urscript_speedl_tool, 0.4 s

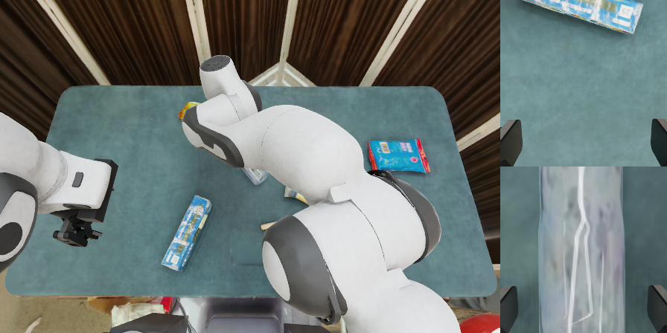R -34 807 383, 12 98 -17, -80 -1 -60, 85. L -285 541 122, 0 100 -2, -7 -2 -100, 85. Camera 847, 1 93 37, 100 -1 0

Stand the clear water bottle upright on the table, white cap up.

speedl(in_tool([0.000, 0.001, 0.014, 0.00, 0.00, 0.00]), a=5) # right
rq_move(0) # right
speedl(in_tool([0.000, 0.000, 0.000, 0.00, 0.00, 0.00]), a=5) # left
rq_move(0) # left
